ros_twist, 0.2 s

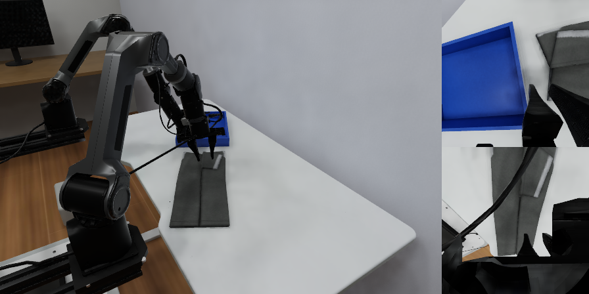R 344 -38 120, 10 -12 -99, 89 -44 14, 36. L 409 185 55, 40 -13 -91, -61 -78 -16, 30. Camera -19 -734 602, 45 74 -50, 85 -52 0

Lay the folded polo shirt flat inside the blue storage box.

right_twist: {linear: {x: 0.021, y: -0.114, z: 0.053}, angular: {x: 0.48, y: 0.15, z: 0.14}}
right_gripper: {position: 0.036}
left_twist: {linear: {x: -0.071, y: -0.028, z: -0.053}, angular: {x: -0.40, y: -0.37, z: -0.27}}
left_gripper: {position: 0.030}
